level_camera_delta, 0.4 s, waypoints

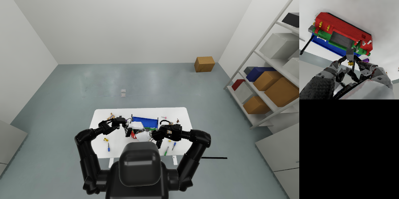R -38 918 351, -6 88 47, -89 17 -43, 32, tips -1 122 194, 0 173 211, -15 121 160, -37 126 155, -59 132 151. L -51 956 384, 37 81 -45, 88 -16 44, 15, tips 6 110 200, 7 160 212, 18 115 159, 40 119 155, 62 123 151. Camera 1141, 1 77 63, 100 -2 0

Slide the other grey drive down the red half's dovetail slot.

R498532515499500500497t500500500 L500500500500500500485t500500500
